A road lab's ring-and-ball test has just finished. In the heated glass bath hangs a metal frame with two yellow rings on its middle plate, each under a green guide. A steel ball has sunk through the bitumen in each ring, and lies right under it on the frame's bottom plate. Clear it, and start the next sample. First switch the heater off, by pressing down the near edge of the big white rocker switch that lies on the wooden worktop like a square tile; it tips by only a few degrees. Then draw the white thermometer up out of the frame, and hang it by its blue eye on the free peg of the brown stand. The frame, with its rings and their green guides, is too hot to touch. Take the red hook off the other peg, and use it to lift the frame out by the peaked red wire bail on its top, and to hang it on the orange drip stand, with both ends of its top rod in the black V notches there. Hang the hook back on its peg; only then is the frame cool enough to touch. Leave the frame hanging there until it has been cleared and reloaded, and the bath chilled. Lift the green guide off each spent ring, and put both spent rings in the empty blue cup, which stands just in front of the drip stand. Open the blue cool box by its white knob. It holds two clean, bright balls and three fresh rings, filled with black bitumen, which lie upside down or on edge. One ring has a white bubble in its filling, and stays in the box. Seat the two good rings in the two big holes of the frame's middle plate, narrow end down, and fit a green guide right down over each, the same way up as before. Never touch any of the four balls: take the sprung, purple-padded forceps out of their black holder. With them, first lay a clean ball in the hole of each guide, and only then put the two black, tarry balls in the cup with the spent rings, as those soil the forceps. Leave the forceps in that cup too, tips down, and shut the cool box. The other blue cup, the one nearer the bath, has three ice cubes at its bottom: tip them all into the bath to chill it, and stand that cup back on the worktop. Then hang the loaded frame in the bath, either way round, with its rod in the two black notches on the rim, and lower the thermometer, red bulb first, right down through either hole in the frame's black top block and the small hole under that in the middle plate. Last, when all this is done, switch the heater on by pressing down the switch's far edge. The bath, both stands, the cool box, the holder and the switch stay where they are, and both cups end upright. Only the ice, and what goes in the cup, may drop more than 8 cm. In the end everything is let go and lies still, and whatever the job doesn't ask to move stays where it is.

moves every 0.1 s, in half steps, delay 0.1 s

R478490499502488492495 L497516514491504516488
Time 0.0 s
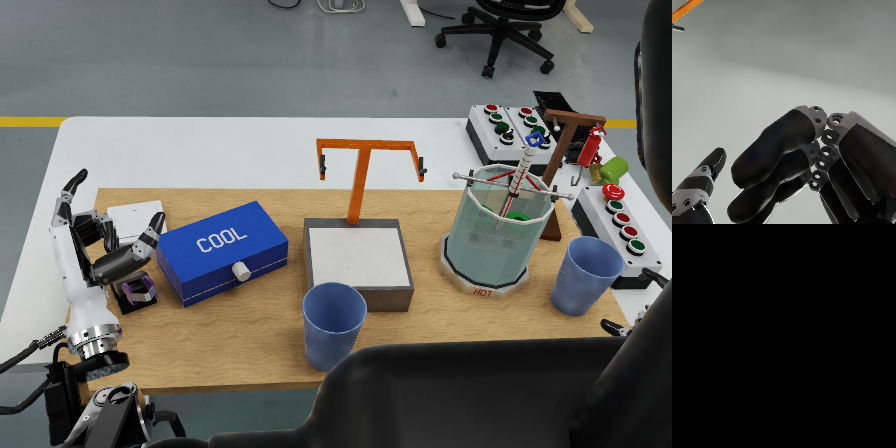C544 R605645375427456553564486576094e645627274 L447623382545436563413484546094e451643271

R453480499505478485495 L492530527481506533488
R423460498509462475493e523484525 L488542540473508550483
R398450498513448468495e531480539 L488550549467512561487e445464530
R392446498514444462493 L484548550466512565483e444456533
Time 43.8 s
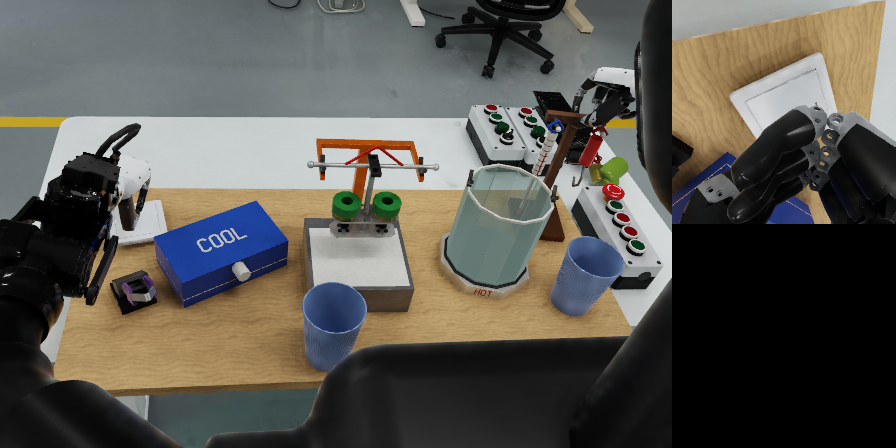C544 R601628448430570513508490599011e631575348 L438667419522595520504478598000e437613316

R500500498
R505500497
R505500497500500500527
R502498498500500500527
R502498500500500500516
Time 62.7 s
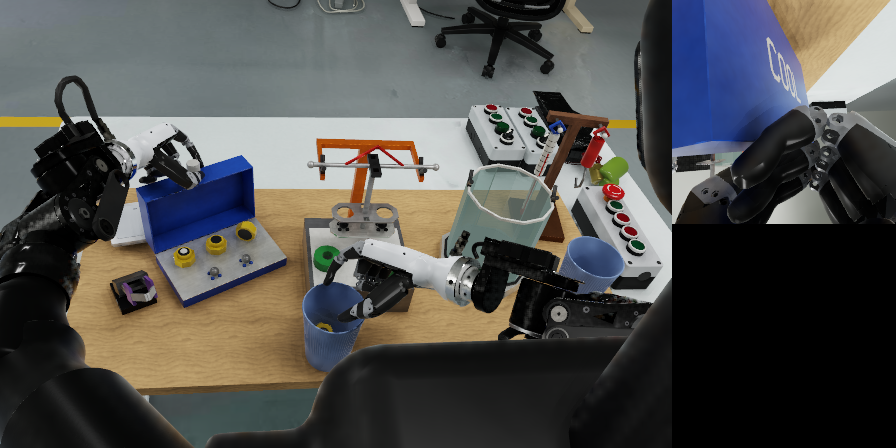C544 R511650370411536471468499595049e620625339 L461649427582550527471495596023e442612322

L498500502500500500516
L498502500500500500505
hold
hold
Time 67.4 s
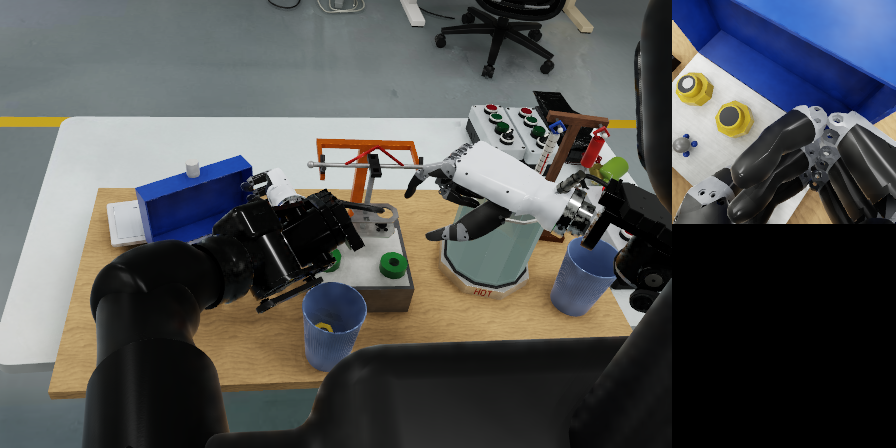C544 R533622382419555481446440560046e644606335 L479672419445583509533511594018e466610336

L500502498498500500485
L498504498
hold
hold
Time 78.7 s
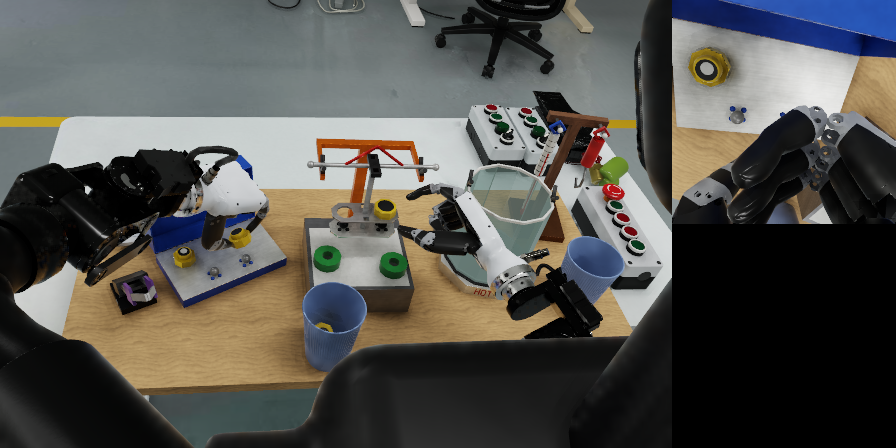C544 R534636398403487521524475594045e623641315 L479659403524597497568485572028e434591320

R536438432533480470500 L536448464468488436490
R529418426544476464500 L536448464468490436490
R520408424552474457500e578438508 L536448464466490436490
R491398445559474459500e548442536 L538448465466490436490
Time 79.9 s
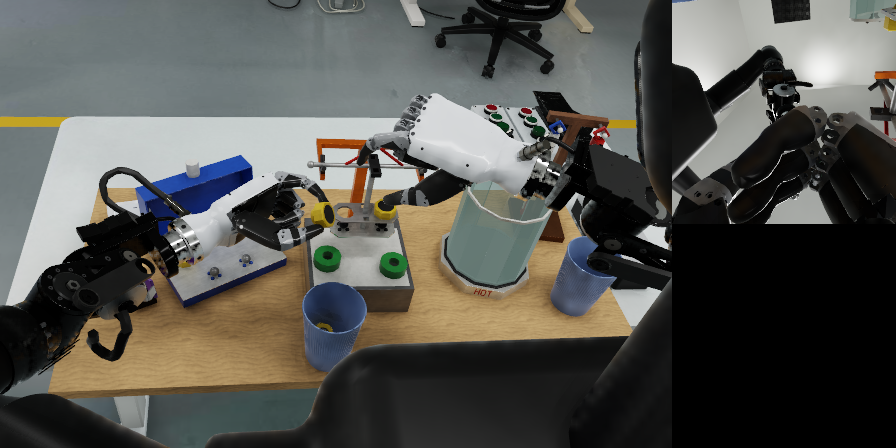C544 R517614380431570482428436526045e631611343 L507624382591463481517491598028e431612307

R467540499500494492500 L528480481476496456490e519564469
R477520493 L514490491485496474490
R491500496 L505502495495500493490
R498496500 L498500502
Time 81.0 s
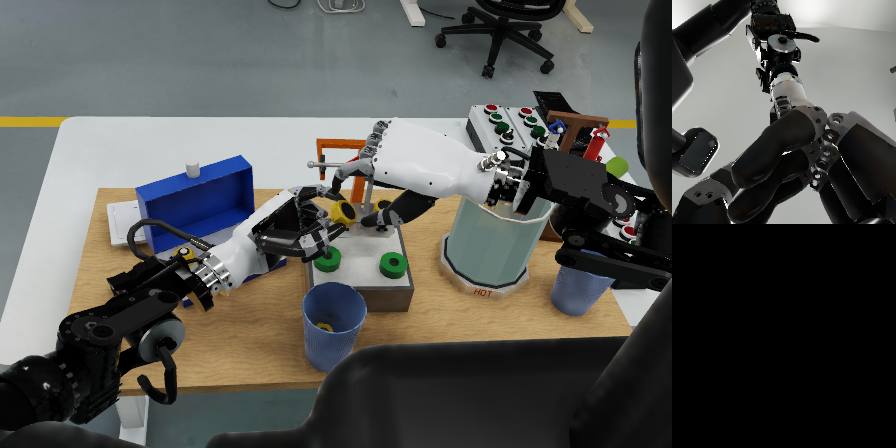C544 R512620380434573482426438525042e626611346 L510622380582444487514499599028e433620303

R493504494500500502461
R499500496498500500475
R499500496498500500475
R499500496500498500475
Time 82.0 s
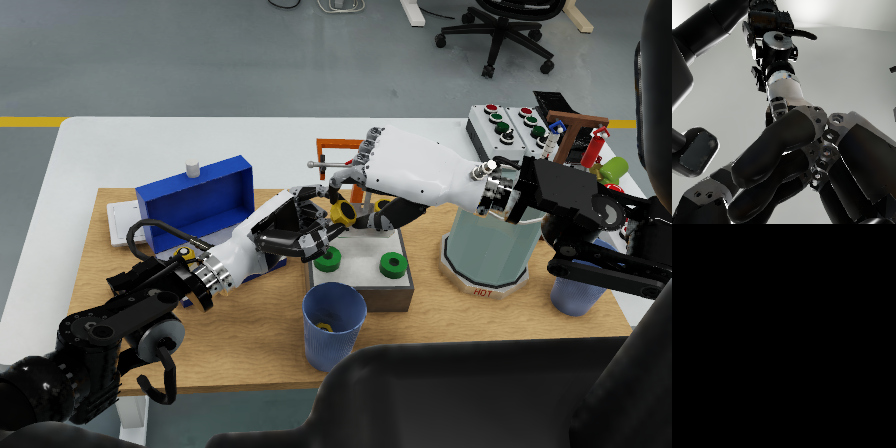C544 R510621380433572483426438526028e625612346 L510622380582444487514499599029e433620303

L500500500500500500518
L500500500500500500505
hold
hold
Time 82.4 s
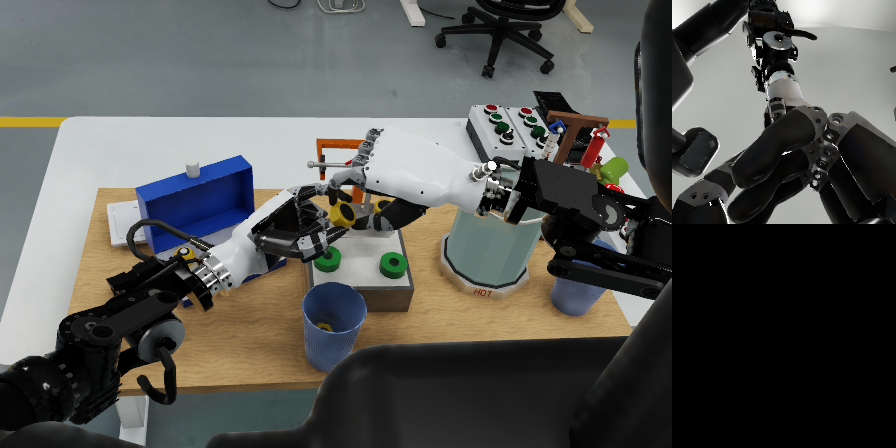C544 R510621379433572483426438525028e625612346 L510622380582444487514499599046e432619303

hold
L487506502500502508500
L476512505503504517500
L482502507506508542500
L495492505507512565500
L497476505510514569500e474426509
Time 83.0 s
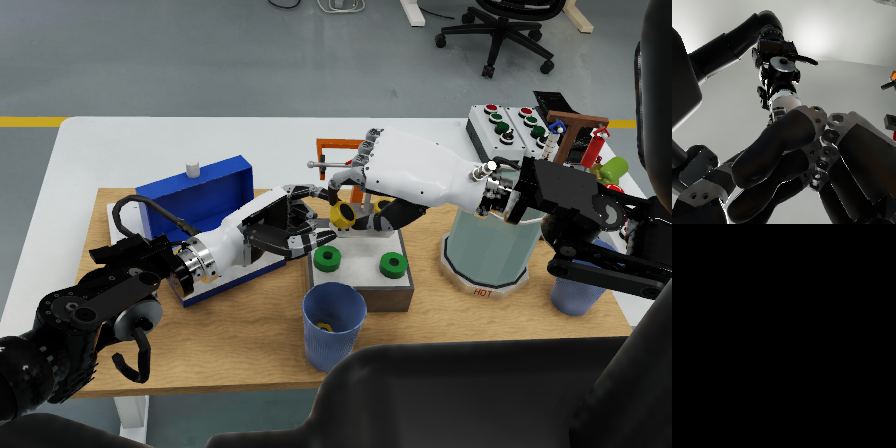C544 R510621379433572483426438525028e625612346 L508624380594471481521502598046e430611304

L499478504510514569500e487432516
L501474504510514569500
L501474504510516569500
L503476505512516562500
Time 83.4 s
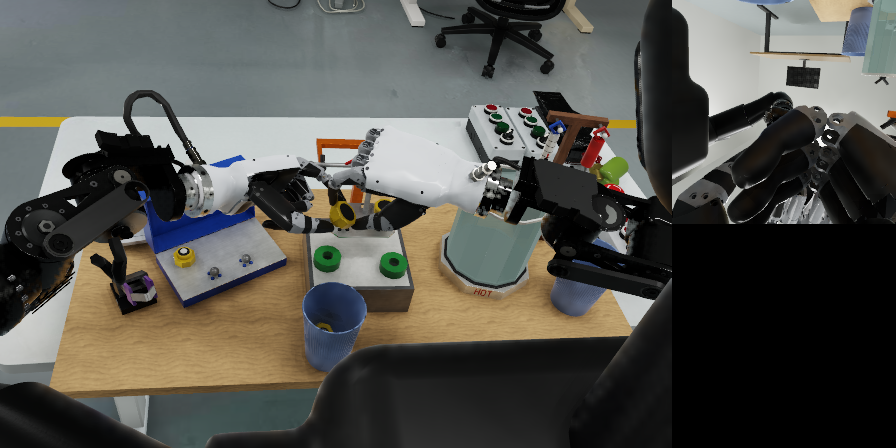C544 R510621379433572483426438525028e625612346 L508622381593523470528511595046e428598309

L505478505509514555500
L506484501506508530500
L506488501505502507500
hold
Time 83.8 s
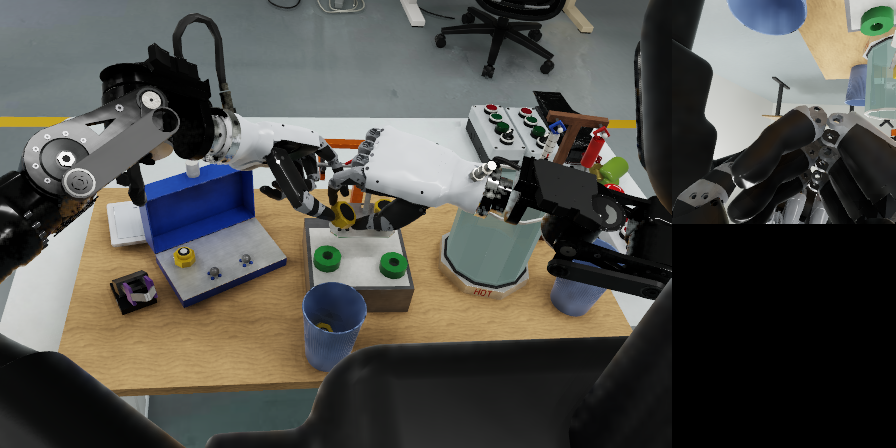C544 R510621379433572483426438525028e625612346 L508619381582545466531513594046e430590314

hold
hold
hold
L507506493498498498490
L517512485497498495490
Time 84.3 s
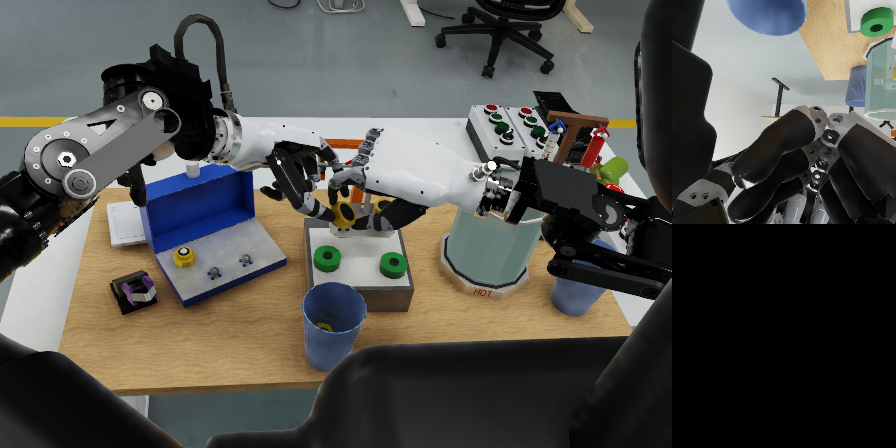C544 R510621379433572483426438525028e625612346 L509619381583545467530513594045e430590314

L513512486498500498460
L503506495500500500460
L500502500500500500474
L500502500498500500474
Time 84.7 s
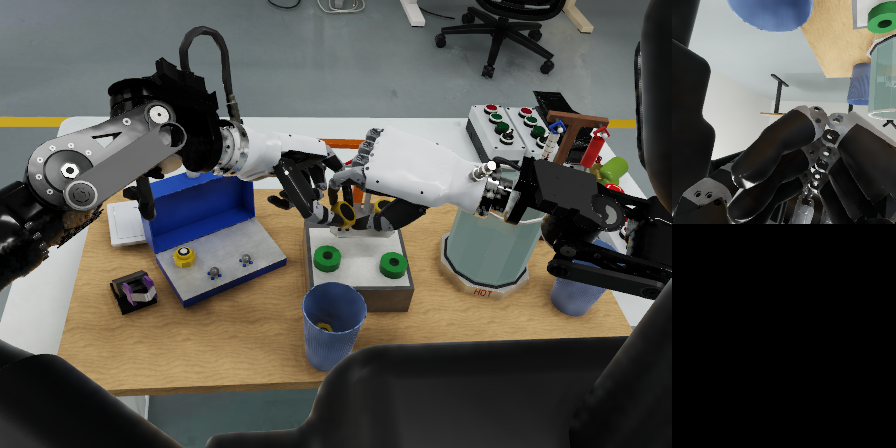C544 R510621379433572483426438525028e625612346 L511620379584544467530513594029e429591313

L500502500500500500474
hold
hold
hold
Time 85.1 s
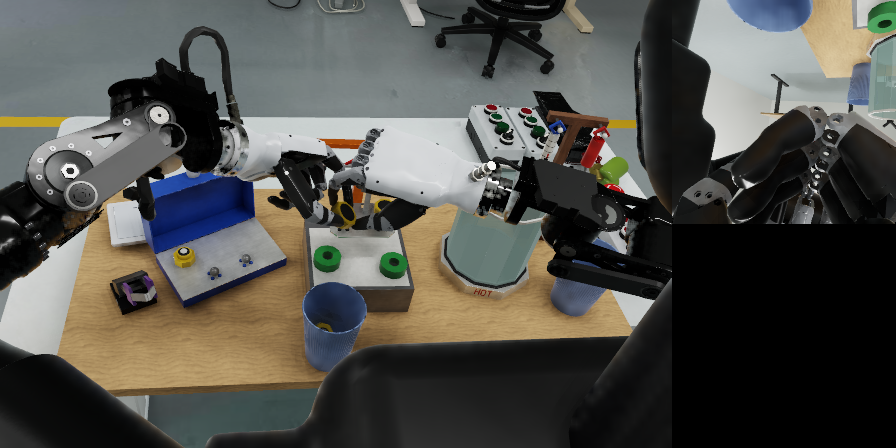C544 R510621379433573483426438525028e625612346 L511620379584544467531513594029e429591313

hold
R500500500500500502527
R500500500500500502527
R500500500500500500518
R500500500500500500505
hold
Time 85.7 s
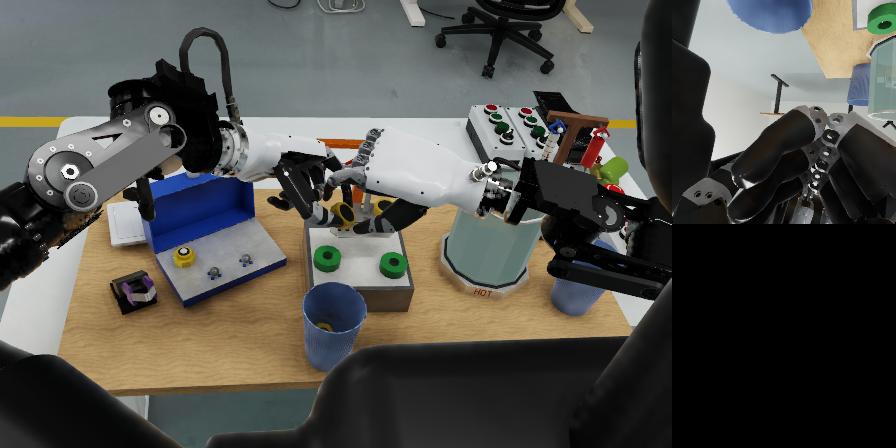C544 R510621379433572483426437525045e625612346 L511621379584544467530513594029e429591313

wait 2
R515486505498502502505
R531470508498504502505
R541490508483524511505 L489522504501488486490
R544514505469542524500 L476546507504478472490
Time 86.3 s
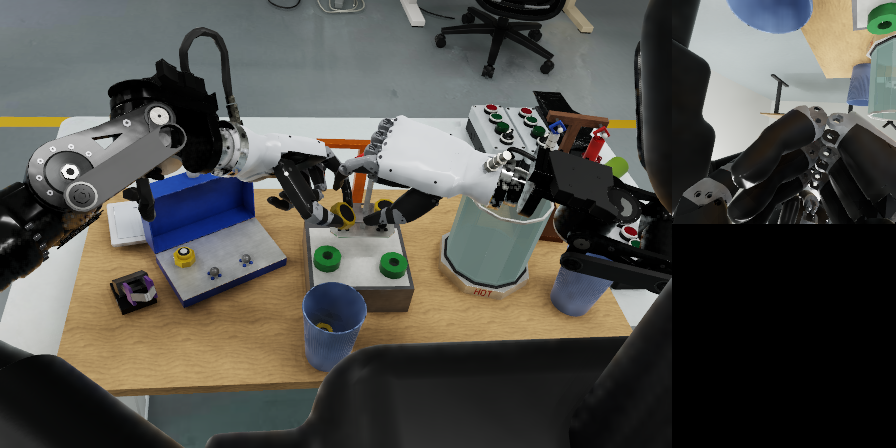C544 R515616381428567485432435534047e628614342 L511621380587540470528510595029e428594311

R545544499457544530506 L465574523496464458490
R543550501452544533505 L465580542491454445490
R540564506450542537505 L493574564498452440490
R538570512450538543505 L525560579508454440490
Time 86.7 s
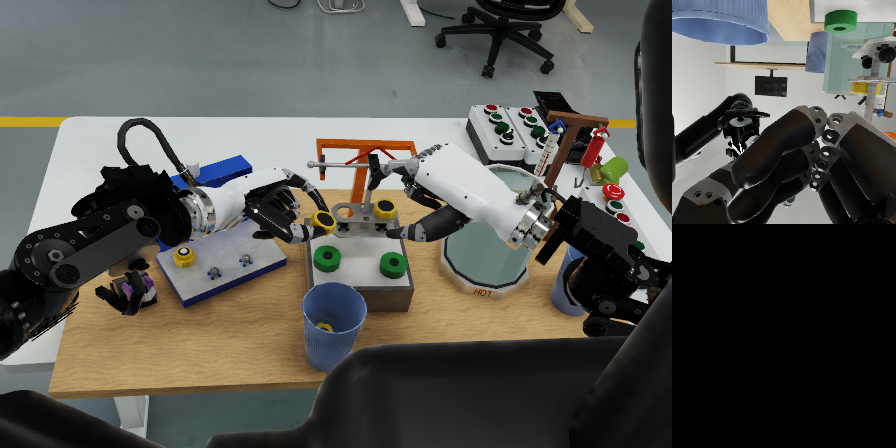C544 R524624383410543494466439571051e631626330 L505634390600505500499504600029e429607306

R539584520448536543506 L541542568511470455490
R539592526444534542505 L539532557512482474490
R538600534445534540506 L528514551509490487490
R535606540447534540505 L520510543
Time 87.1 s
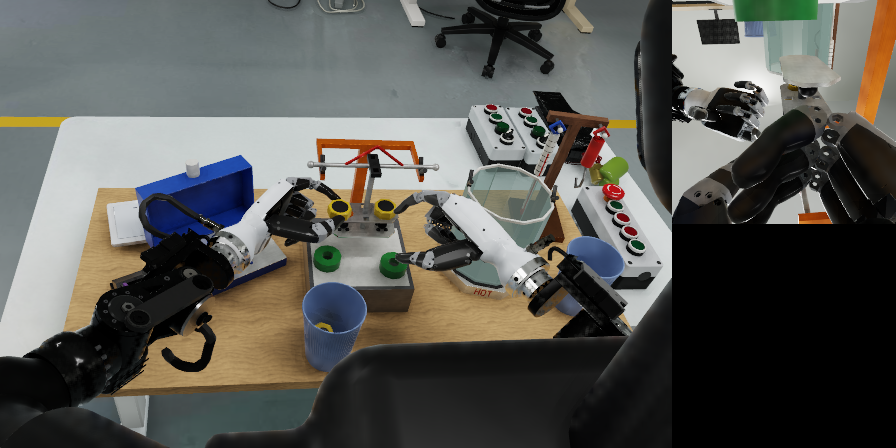C544 R532641389401513508503466594055e628638316 L512641403597482516483498599029e439622310

R526598540452530533506 L511500527
R521588539458526526505 L504496509
R508562528474516519500
R497548516486508509500
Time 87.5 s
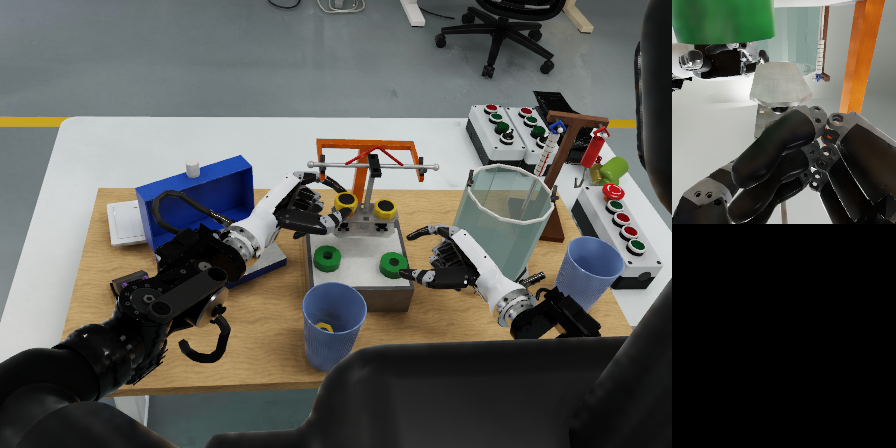C544 R537658398403497525525497597057e621643311 L513641406597481516483498599029e442624313

R496524507493504503500
R498506502e500498508
hold
hold
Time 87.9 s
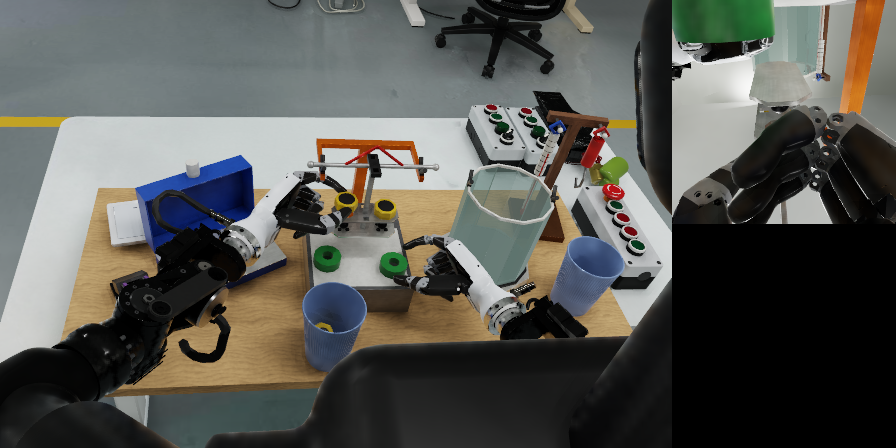C544 R537661398404496527527500596057e619644311 L513641407597481516483498599029e442624313

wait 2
L500502498
L501504496
L501508496
L500514498
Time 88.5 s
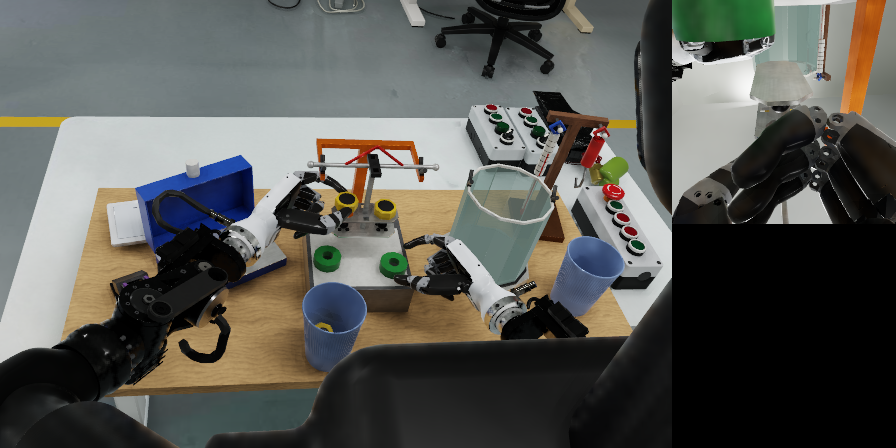C544 R537661398404497527527500596057e619643311 L513641406597481516483497599029e443624313

L500514498
L502514498
L502514498
L502514498
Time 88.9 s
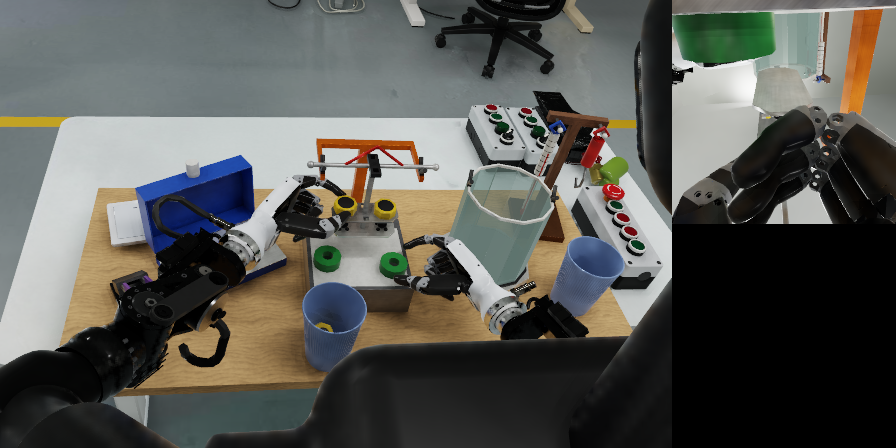C544 R537661398404497527527500596057e619643311 L513643406597481516483497599029e443624313

L500508498
L500504498
L502504498
L502504498
L500504498
L500504498
hold
L500500500
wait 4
L500500500500500500525
L500500500500500500525
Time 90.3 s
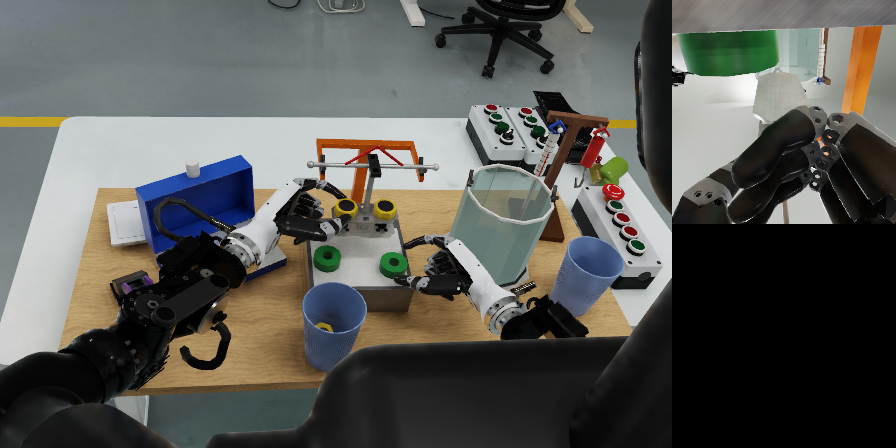C544 R537661398404497527527500596057e619643311 L513643406597481516483498599029e443625313

L500500500500500500517
L500498500502500500505
hold
hold
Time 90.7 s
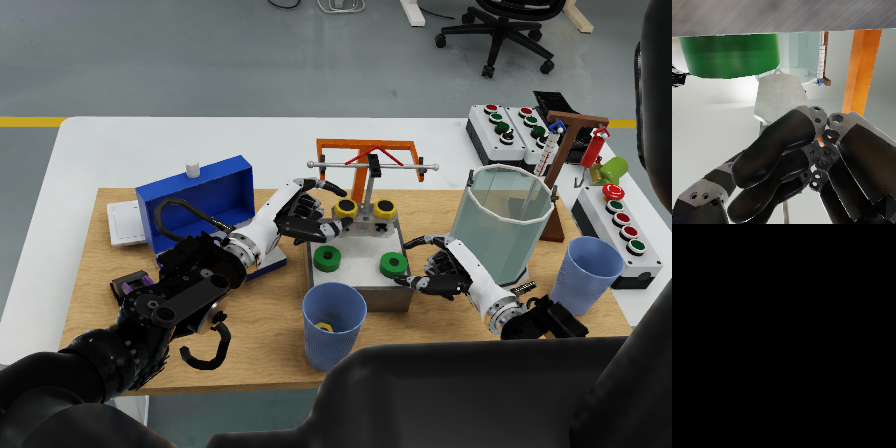C544 R537661398404497527527500596057e619643311 L514644406597481516483497599044e443625313

hold
L482500498500500500505
L466502495500500500505
L460522486496492509509
L462540476492484521508
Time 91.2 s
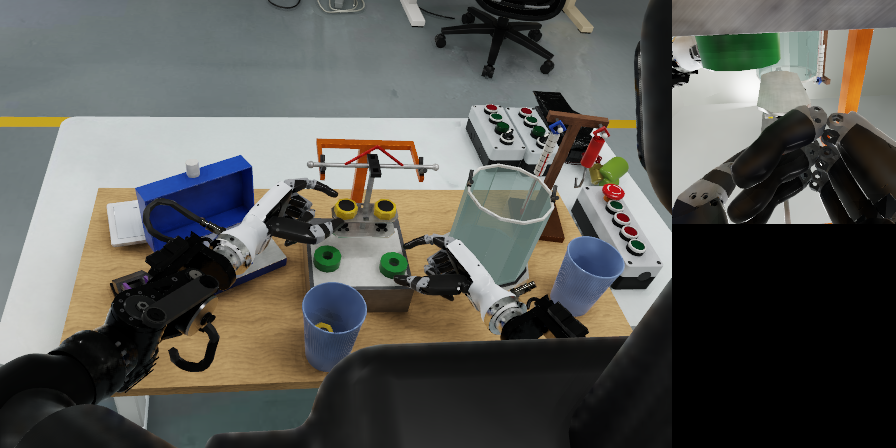C544 R537661398404497527527500596057e619643311 L508645405597484518481498598049e441624311

L472558466488480528511
L477568461487478532509
L499558475492488521506
L514542493497498505500
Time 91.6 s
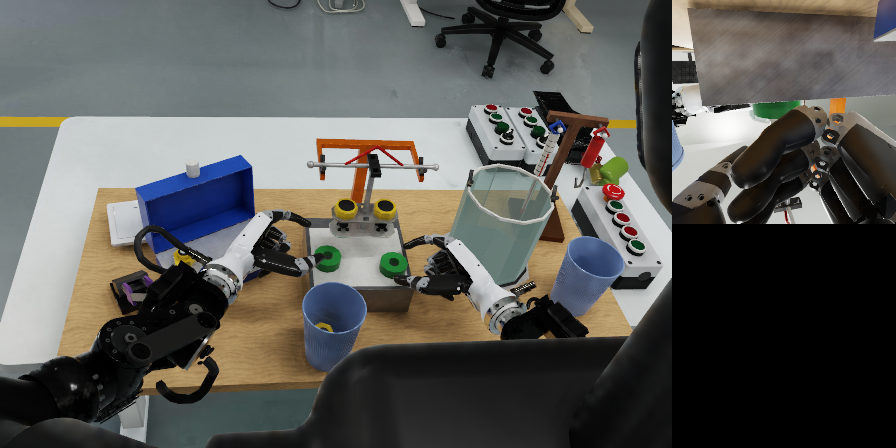C544 R537661398404497527527500596057e619643311 L504658399595505532468500595057e437623306

L512522500
L506508501
L502498500
hold
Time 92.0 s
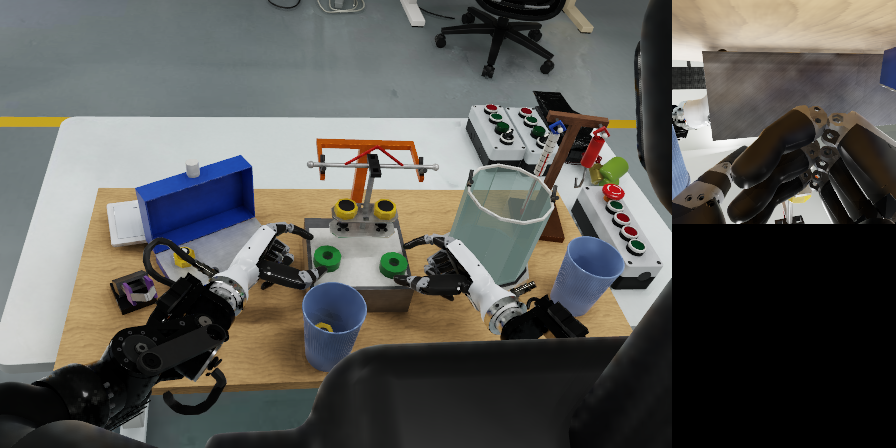C544 R537661398404497527527500596057e619643311 L505661399595505532468501595058e438625306

hold
hold
hold
R487510505500500500487 L517512506500500500487
R473522511500500500487 L533524511500500500487
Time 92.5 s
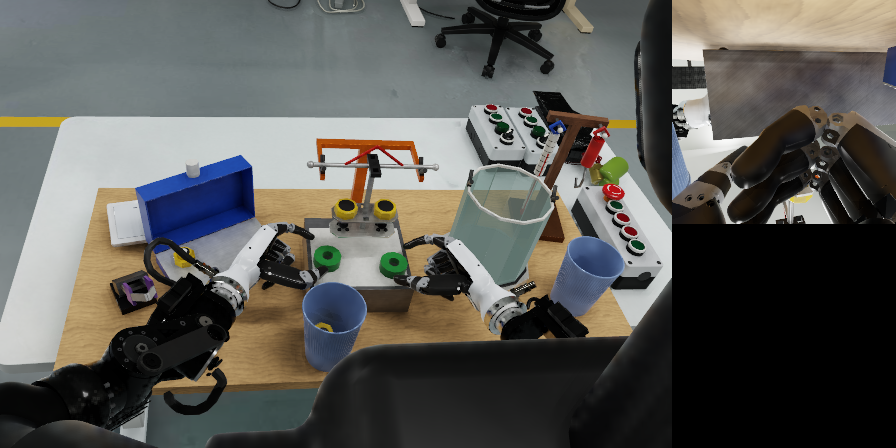C544 R536662399404497527527500596056e618644311 L506662400595505532468500595056e439625307

R478514506500500502460 L527516506500502500460
R491502502500500502460 L510502502500500500460
R498500500500500500467 L502498502500500500466
R500500500500500500467 L502498500500500500466
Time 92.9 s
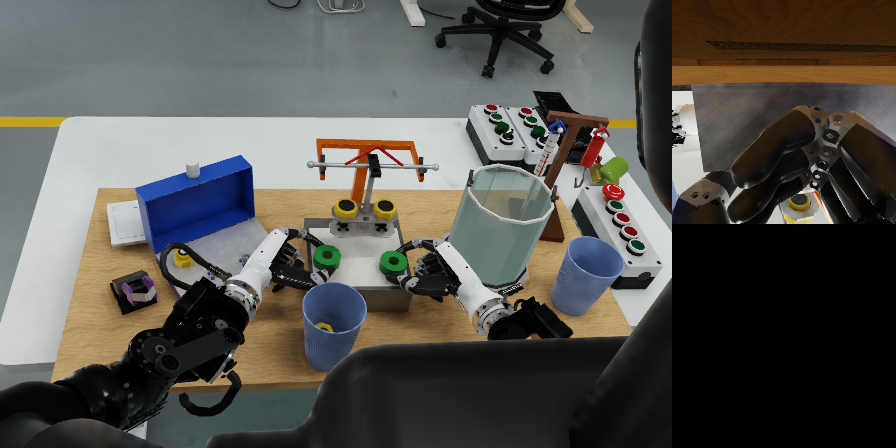C544 R534664400404496527527500596037e616644312 L509664400595506532468500595038e441627308

R500500500500500500467 L502500500500500500466
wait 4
R499480496 L493480494
R498460489500498500490 L487458491501500496490
R495434464500492500490 L461434480504496493490
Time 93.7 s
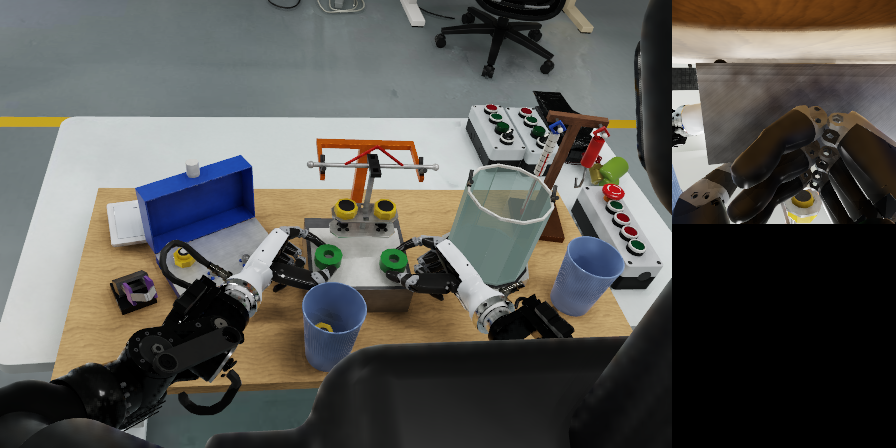C544 R533660399404496527527501596037e617644312 L508660399595504531468501595038e438624306

R494418442500490500490 L444422464504496489490
R492406437499500504490 L448416455500516492490
R493402445497510505490e483512474 L463410454499538496490
R490428498499512506490e441522478 L508428500503530505490
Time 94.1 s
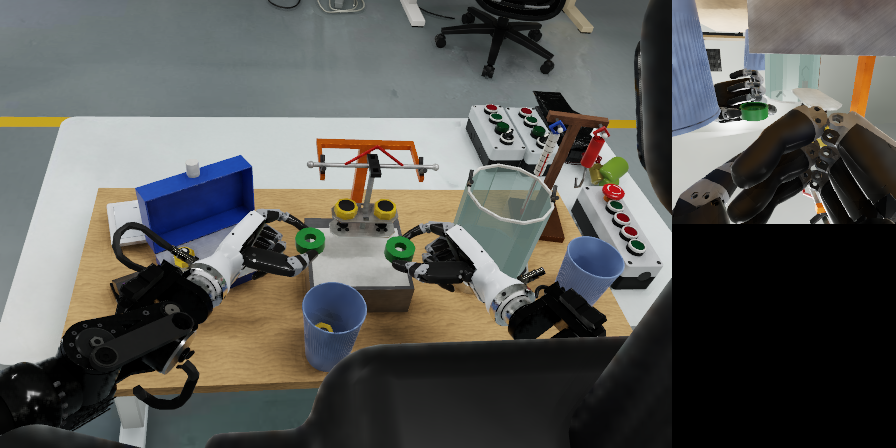C544 R532644389403496526526501597037e619643311 L501645391597498523477503597037e430617301

R486462548499512504490 L553460541503514515490
R485498574500508500490 L571482553502502511490
R480510580502500498490 L560492557503490507490
R484510568e504474572 L541504551502494502490
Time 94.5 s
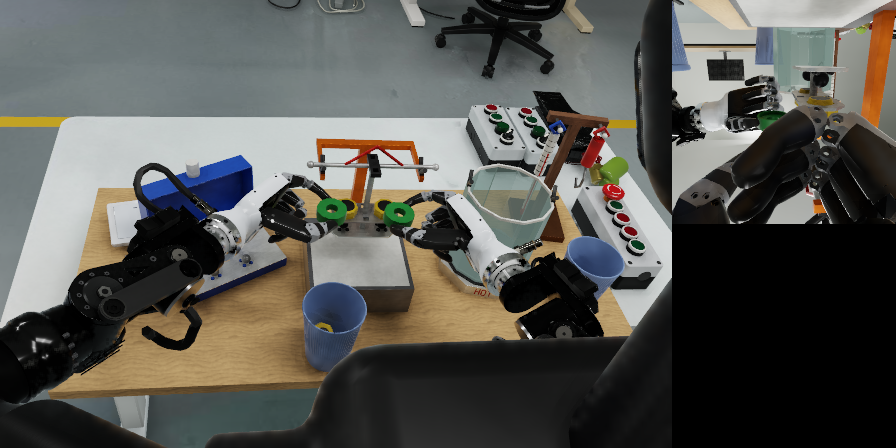C544 R530638401406495533533500595037e608645312 L510638400598506517482500598037e433614309

R482504549e511472568 L525502546
R497498532 L508504528
R500498512 L505500507
hold
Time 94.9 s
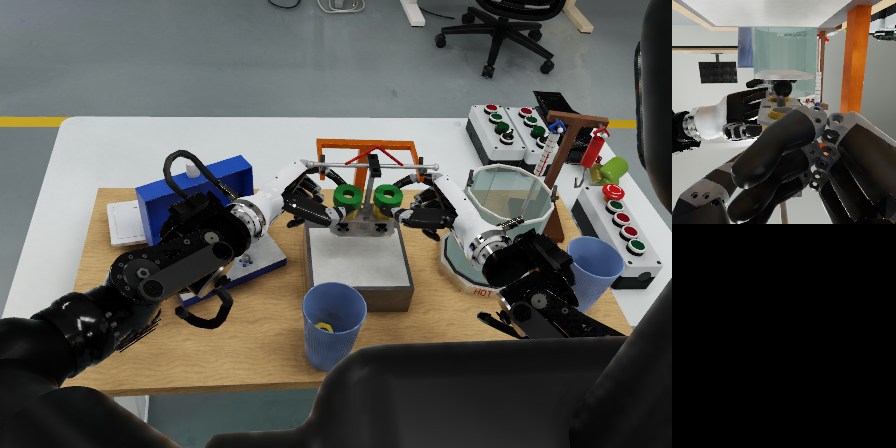C544 R528639408405496532532499595037e608642320 L514639406598505517483500599037e438616315

hold
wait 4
R500504498498500500490 L500504500496500499490
R501508496496500501490 L498506498494500499490
R501510496 L500508500
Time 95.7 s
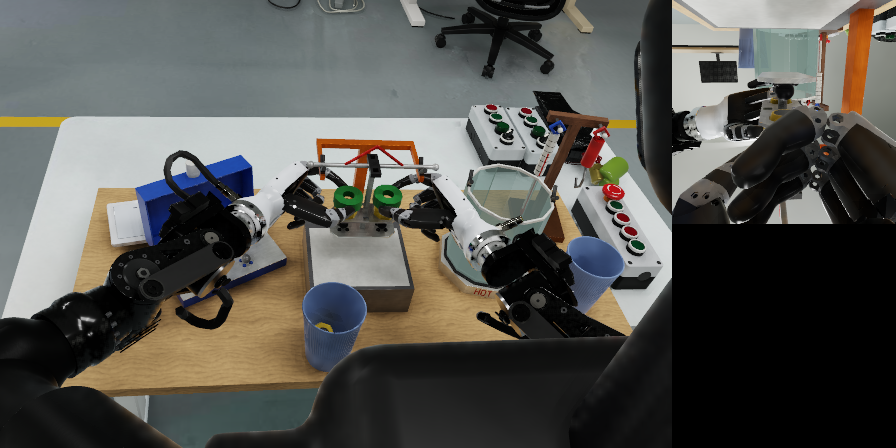C544 R528640407405496532532501595037e609642321 L514639406598505517483502599037e438616315

R500512498e519488516 L500510500
R500508500e524486523 L500508500
R500500500500500500490 L500500500
R500500500 L500500500
